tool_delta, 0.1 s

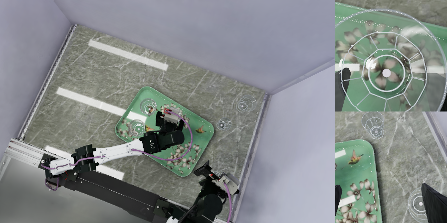R 189 835 -83, 54 44 72, 78 6 -62, 86. L 25 1038 145, 29 52 81, 95 -5 -31, 77. Camera 1121, 0 99 17, 100 0 0

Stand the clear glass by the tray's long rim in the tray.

R500500500 L474486514507499505459
